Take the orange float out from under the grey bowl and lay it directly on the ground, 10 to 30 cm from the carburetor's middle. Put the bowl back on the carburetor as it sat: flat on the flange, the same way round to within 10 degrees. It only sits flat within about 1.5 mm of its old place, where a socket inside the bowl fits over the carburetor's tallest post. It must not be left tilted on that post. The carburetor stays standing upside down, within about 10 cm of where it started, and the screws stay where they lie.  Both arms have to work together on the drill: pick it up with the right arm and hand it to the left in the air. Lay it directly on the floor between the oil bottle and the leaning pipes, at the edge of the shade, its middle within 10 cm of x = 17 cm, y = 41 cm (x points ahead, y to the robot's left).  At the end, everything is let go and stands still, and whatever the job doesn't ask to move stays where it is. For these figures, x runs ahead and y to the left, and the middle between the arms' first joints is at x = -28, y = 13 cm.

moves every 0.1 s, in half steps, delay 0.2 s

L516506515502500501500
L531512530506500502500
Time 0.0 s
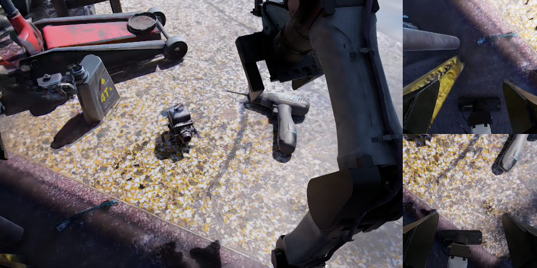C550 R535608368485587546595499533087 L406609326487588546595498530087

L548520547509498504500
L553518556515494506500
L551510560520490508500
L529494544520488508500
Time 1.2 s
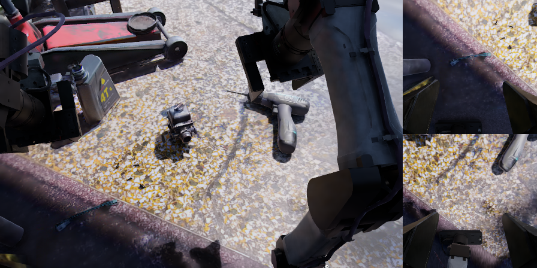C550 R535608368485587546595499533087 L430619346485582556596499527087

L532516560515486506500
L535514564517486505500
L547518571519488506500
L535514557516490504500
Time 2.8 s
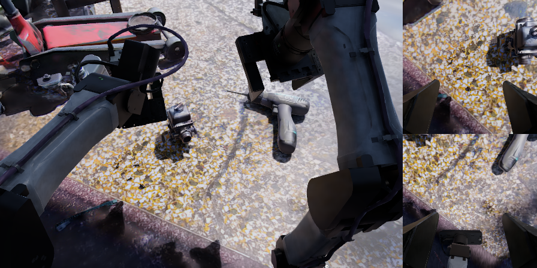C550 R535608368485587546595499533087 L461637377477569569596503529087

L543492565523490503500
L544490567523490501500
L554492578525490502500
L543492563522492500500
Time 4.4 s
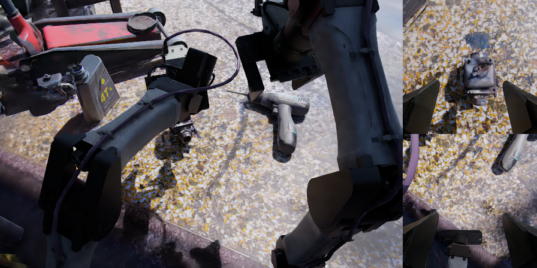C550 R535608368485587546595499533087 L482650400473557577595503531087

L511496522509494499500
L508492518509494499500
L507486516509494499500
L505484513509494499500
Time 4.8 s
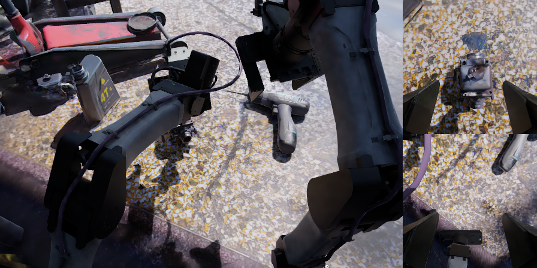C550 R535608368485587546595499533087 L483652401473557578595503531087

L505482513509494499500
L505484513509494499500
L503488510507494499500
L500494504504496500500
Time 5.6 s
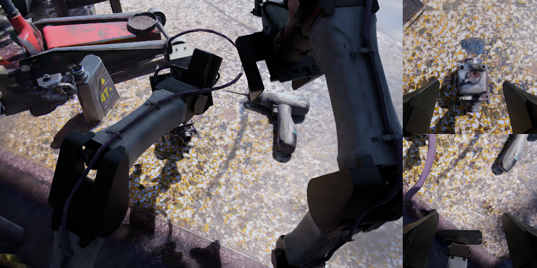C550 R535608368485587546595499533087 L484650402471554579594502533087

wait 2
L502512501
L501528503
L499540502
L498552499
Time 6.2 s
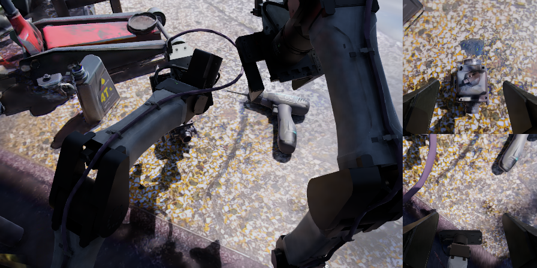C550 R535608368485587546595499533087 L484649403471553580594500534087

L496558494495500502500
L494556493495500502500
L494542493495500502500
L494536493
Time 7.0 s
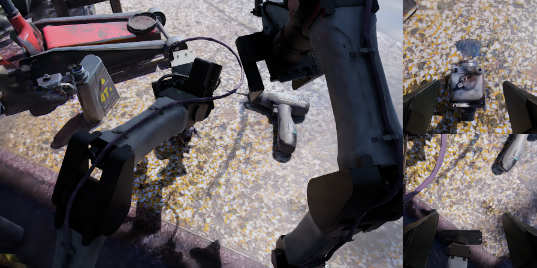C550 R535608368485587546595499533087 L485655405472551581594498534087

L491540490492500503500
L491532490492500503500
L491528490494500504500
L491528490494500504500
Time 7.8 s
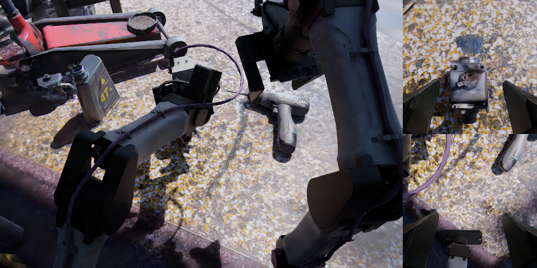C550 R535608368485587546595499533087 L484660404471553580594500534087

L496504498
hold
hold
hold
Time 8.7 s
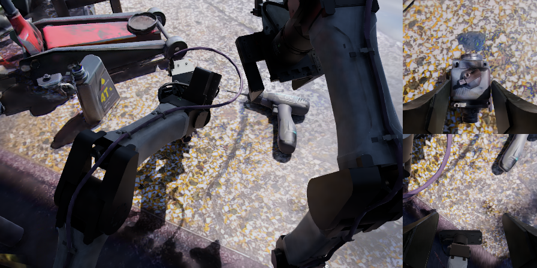C550 R535608368485587546595499533087 L484661403471553579594501534056

L500498500500500500460
L500480500
L500462500
L500438500
L500414500
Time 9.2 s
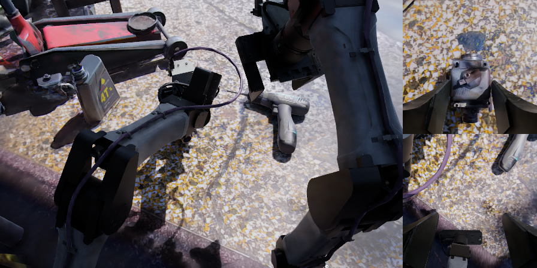C550 R535608368485587546595499533087 L484661403471554579594501534056

L501398503
L499396497
R487510510 L484404485
R472522521 L472416473
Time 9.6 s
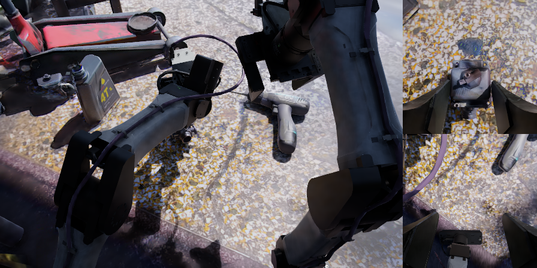C550 R535608368485587546595499533087 L485650405471553580594500534056

R453536537 L450436454
R443544550 L432430444
R444546557502502501500 L421426440
R445544562 L423422449509502493490
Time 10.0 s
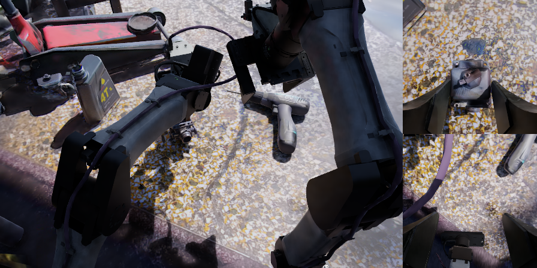C550 R529613371483588544593500535087 L480648399469556577594506534056

R444542564504506500500 L433426458513504490490
R441544565504506500500 L439436458513506490490
R459532548504506500500 L463442474513508490490
R460534546504506500500 L465442475515508491490
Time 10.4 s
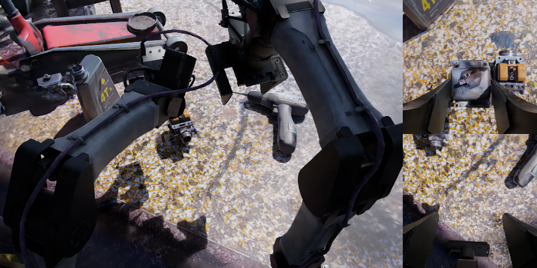C550 R519620378483589542593500536087 L466645390466557575593507537056

R454534548506504500500 L463442474515510491490
R442544556 L450446463513508490490
R456538545 L464440477515508491490
R458538545 L477440486516508492490
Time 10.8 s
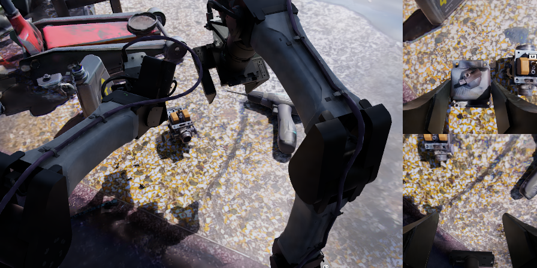C550 R512626384483589543593500536087 L457645383467558574593507536056

R454536548503504499500 L489446491515510491490
R441542556 L488456487512510492490
R453530548 L489454491512508492490
R452522549508504501500 L497452497514506493490
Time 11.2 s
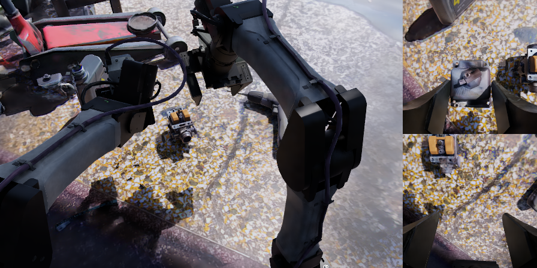C550 R505635390484590540593500537087 L453643380467557575593506536056

R448514552512504503500 L506450502514508493490
R436520561512504503500 L507454503514508493490
R450518549508502501500 L507454503512508492490
R455524542508504501500 L507454503512506492490
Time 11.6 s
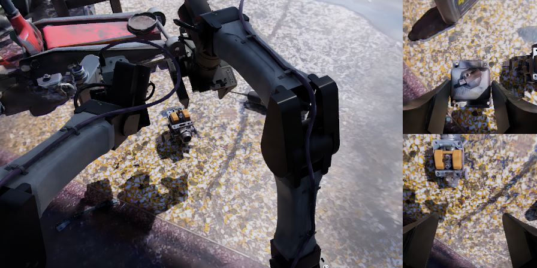C550 R498641395484590540593500537087 L451642380468557575593505536056

R462520536508504501500 L506458502511504494490
R458518539510504502500 L505470504508504497490
R457518537508502501500 L502486505
R463514532508504501500 L500496504
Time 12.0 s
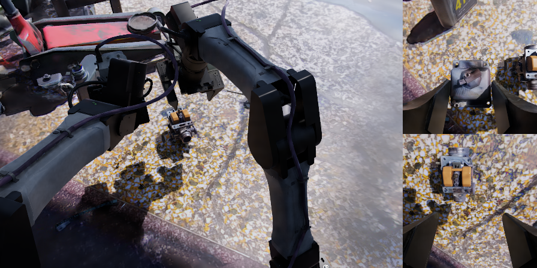C550 R492647399484590540593500537087 L452637380471554579594501534056

R474504526508504501500
R478500523508504501500
R480500522508504501500 L501498503
R478504521508502501500
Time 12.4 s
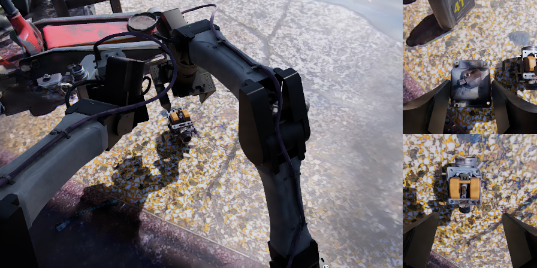C550 R488650401484591540593500537087 L452637380472554579594501533056

R479508520506502500500
R480508518506502500500
R480510518506502500500
R483506515506502500500
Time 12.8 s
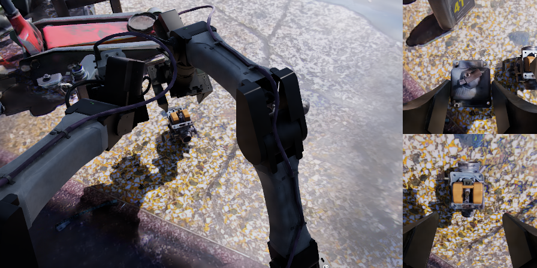C550 R486652402484590540593500537087 L452637380472554579594501533056

R488502514
R491502511
R494504510
R494504510
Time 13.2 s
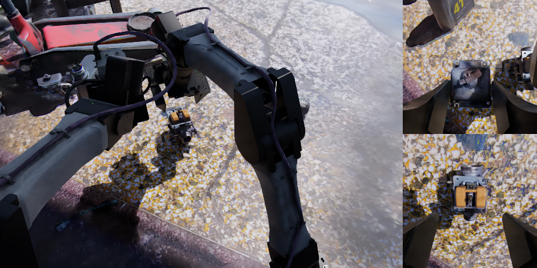C550 R485652402483589541593500537087 L452636380472554579594501533056

R494504510
R494504509
R495500507
R498494506
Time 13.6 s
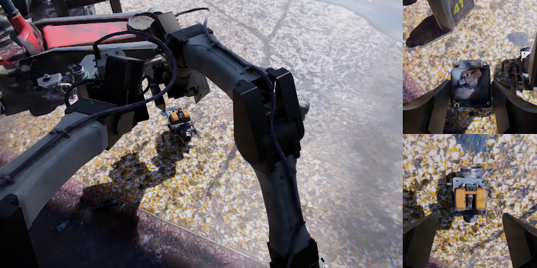C550 R485653403484589542593499536087 L452636380472554579594501533056

R498490506
R498492504
R499494502
hold
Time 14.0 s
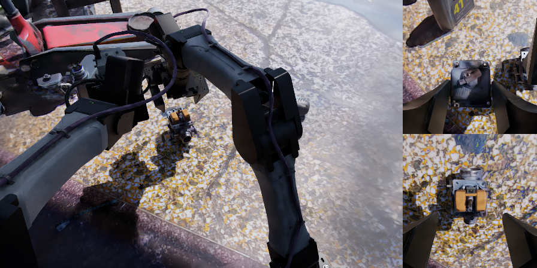C550 R484653404484589543593499536087 L452636380472554579594501533056

hold
hold
R500512500500502500468
R497526501500502500468
R497538501498502499480
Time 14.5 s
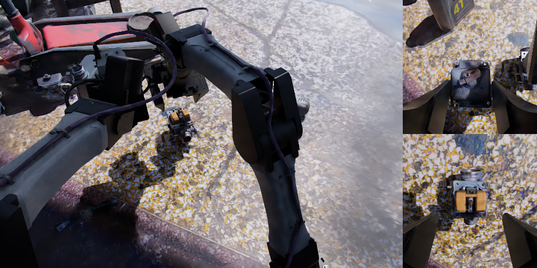C550 R484653404484589543593499536075 L452636380472554579594501533056

R499548497
R502552494494502498500
R502550494494502498500
R503542493
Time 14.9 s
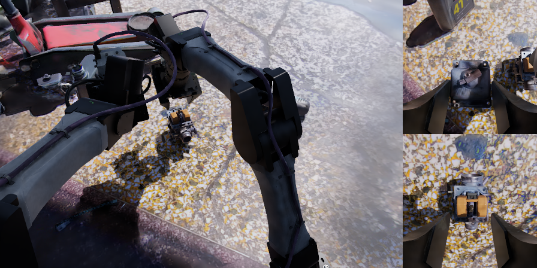C550 R484655405484588545594500535055 L452636380472554579594501533056

R502538494
R503540493
R504544491495502496500
R504546491495502496500
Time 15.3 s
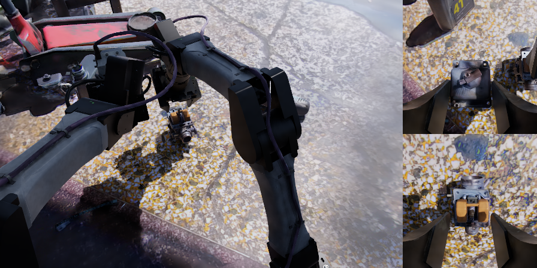C550 R483658406483588545594500534055 L452637380472554579594501533056

R504540491495502496500
R506534491495500496500
R506528490495500496500
R506528490493500495500
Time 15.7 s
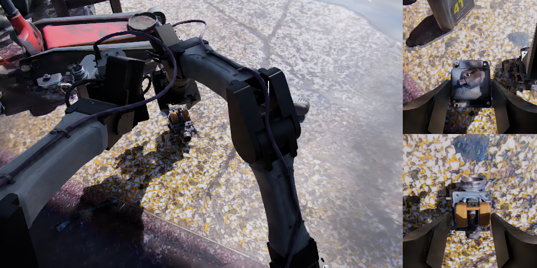C550 R483660406484588546594500534055 L452637380472554579594501533056

R507528488493500495500
R507528488493500495500
R507526488493500497500
R507524488493500497500
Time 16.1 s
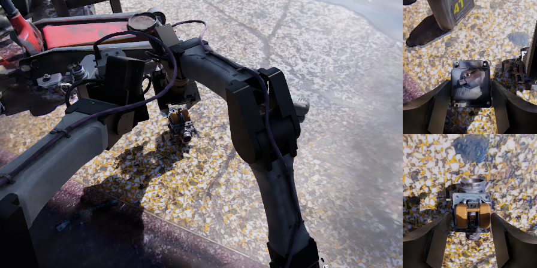C550 R483660406484587546594499533055 L452637380472554579594501533056

R503512493
hold
R500492500
R500492500
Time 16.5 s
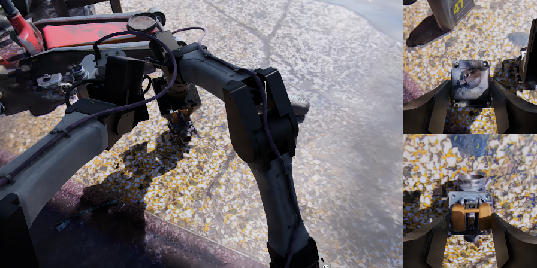C550 R484664405486589543594499533055 L452637380472554579594501533056

R500492500
R500492500
R500492500
R500492500
R500492500
R500492500
R498492499
R498494499
R498494499
R500494500
R500494500
R500494500
R500494500
R500494500
R500494500502500501494
R500494500502500501494
R500494500502500501487
R500494500502500501487
R500494500502500501487
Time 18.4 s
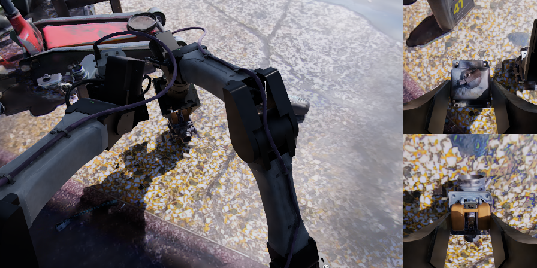C550 R484664404486589543594499533047 L452637380472554579594501533056

R500494500502500501487
R500494500502500501494
R500494500502500501494
R500496500500500500494
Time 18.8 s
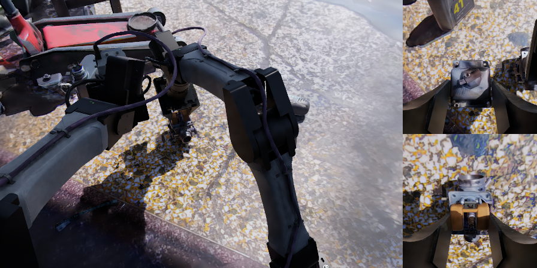C550 R484664404486589543594499533046 L452637380472554579594501533056

R500498500500500500504
R500482500
R500464500
R500438500
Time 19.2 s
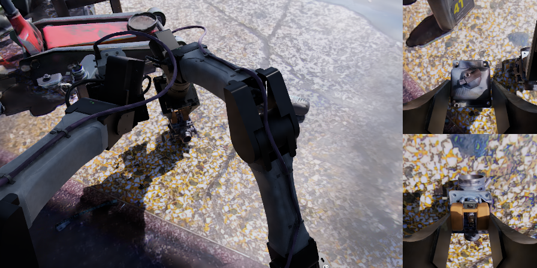C550 R484664404486589543594499533046 L452637380472554579594501533056

R499424502
R502422496
R506428491
R521442485491502494500
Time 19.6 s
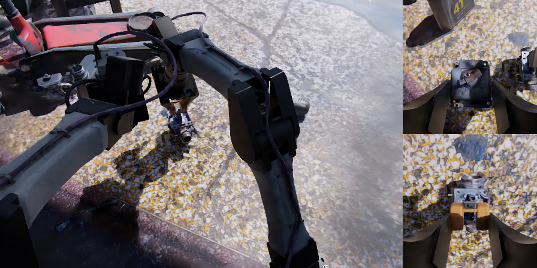C550 R483651406484587546594500533046 L452637380472554579594501533056

R535458484490506494500
R562494480486512492500
R584514478488518493500
R598518482491522496500
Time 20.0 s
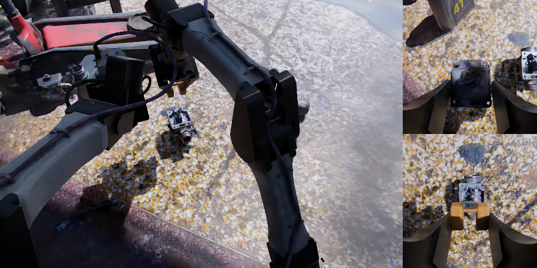C550 R484640405484587547595500532046 L452637380472554579594501533056

R599514484494524498500
R588510497500522500500
R581518503504522502500
R555518509504514500500
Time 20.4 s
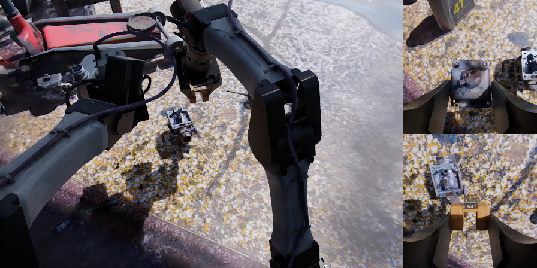C550 R501641400492590543598499521046 L452637380472554579594501533056

R549534511504512500500
R549546513506510500500
R562562508506512500500
R548544515506510500500
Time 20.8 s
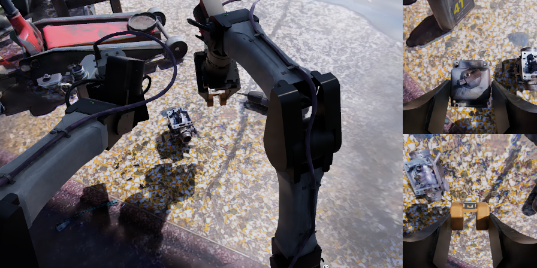C550 R511645398495590543599499513046 L452637380472554579594501533056

R531548524510504502500
R520558525512500503500
R526582517508498501500
R520562519506496500500
